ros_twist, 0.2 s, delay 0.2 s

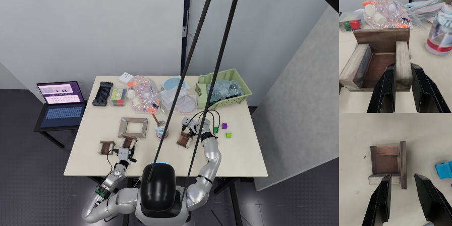R 383 -146 85, 16 36 -92, 90 -44 -2, 32. L 284 188 104, 94 -20 -28, -21 -98 1, 16. Camera -97 -40 1034, 55 1 -84, 0 -100 -1

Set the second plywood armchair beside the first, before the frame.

right_twist: {linear: {x: 0.001, y: -0.002, z: -0.001}, angular: {x: 0.00, y: 0.00, z: 0.00}}
right_gripper: {position: 0.031}
left_twist: {linear: {x: 0.008, y: 0.030, z: -0.012}, angular: {x: -0.01, y: 0.00, z: 0.16}}
left_gripper: {position: 0.012}
